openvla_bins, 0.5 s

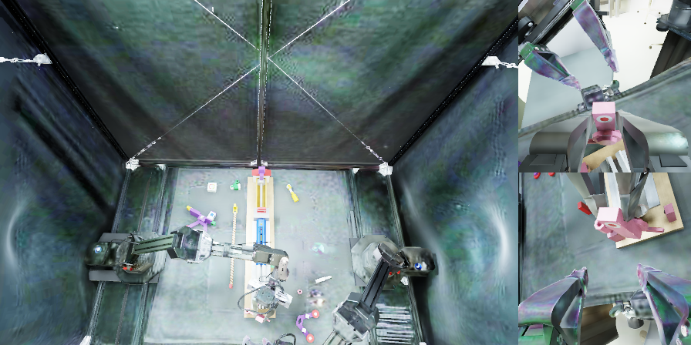R -7 549 936, -33 -35 88, 83 34 45, 48. L 5 487 977, -35 93 9, -91 -36 23, 24. Camera 1216, 2 -45 -89

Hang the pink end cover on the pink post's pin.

128 128 128 128 128 128 204 127 132 135 128 129 130 0
